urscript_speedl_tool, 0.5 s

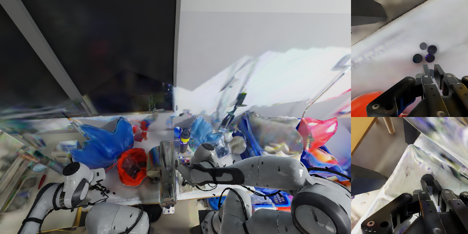R 94 954 266, -29 92 -26, -68 0 74, 14. L -440 973 229, 0 100 0, -93 0 38, 14. Camera 1065, 3 76 65, 100 -3 0

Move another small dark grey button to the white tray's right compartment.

speedl(in_tool([-0.002, 0.000, -0.088, 0.00, 0.00, 0.00]), a=5) # right
rq_move(254) # right
speedl(in_tool([0.000, 0.000, 0.000, 0.00, 0.00, 0.00]), a=5) # left
rq_move(255) # left
